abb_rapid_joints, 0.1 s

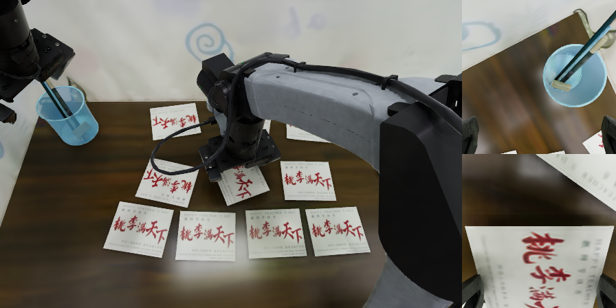R joints 27 110 77 -57 0 11, 316 -73 40, 1 0 -100, 27 -96 0, 89. L joints -3 111 110 -80 -18 -62, 399 258 188, 17 30 -94, 87 -50 0, 98. Camera 59 -3 554, 49 -10 -87, -11 -99 5
T_ROB_R: MoveAbsJ [26.6,109.9,77.4,-56.5,0.0,11.1], vmax, fine, tool0;
T_ROB_R: g_MoveTo 88.9;
T_ROB_L: MoveAbsJ [-3.4,111.0,110.2,-80.2,-17.9,-62.3], vmax, fine, tool0;
T_ROB_L: g_MoveTo 97.5;

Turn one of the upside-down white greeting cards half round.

T_ROB_R: MoveAbsJ [28.0,110.2,76.9,-56.2,0.3,-28.1], vmax, fine, tool0;
T_ROB_R: g_MoveTo 84.1;
T_ROB_L: g_MoveTo 98.2;
